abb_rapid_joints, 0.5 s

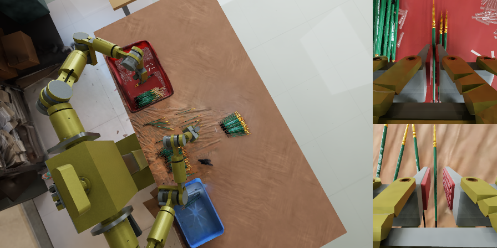R joints -54 114 -157 64 9 -90 -120, 511 -2 22, 30 6 -95, 17 -99 -1, 16. L joints -123 -41 143 -114 -66 100 118, 341 454 53, -20 -3 -98, -15 99 0, 4. Camera 426 -26 1287, 4 7 -100, 89 -46 0
T_ROB_R: MoveAbsJ [-54.3,114.4,-157.1,64.5,8.9,-90.3,-119.7], vmax, fine, tool0;
T_ROB_R: g_MoveTo 15.9;
T_ROB_L: MoveAbsJ [-123.4,-41.4,142.7,-114.0,-65.5,99.9,117.9], vmax, fine, tool0;
T_ROB_L: g_MoveTo 3.5;

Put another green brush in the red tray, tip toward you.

T_ROB_R: MoveAbsJ [-54.6,114.1,-157.2,64.3,8.8,-89.6,-120.1], vmax, fine, tool0;
T_ROB_R: g_MoveTo 7.6;
T_ROB_L: MoveAbsJ [-121.4,-41.8,143.4,-112.8,-63.3,97.9,118.8], vmax, fine, tool0;
T_ROB_L: g_MoveTo 0.0;
